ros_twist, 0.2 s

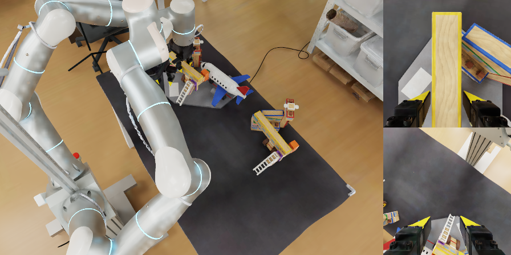R 525 80 308, 11 -11 -99, -57 81 -15, 46. L 721 245 108, 0 0 -100, 99 16 0, 49. Camera 181 -611 1260, 28 41 -87, 83 -56 0

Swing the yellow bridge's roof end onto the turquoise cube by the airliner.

right_twist: {linear: {x: 0.000, y: 0.000, z: 0.000}, angular: {x: 0.00, y: 0.00, z: 0.00}}
right_gripper: {position: 0.047}
left_twist: {linear: {x: -0.005, y: -0.005, z: 0.138}, angular: {x: 0.00, y: 0.03, z: -0.03}}
left_gripper: {position: 0.051}
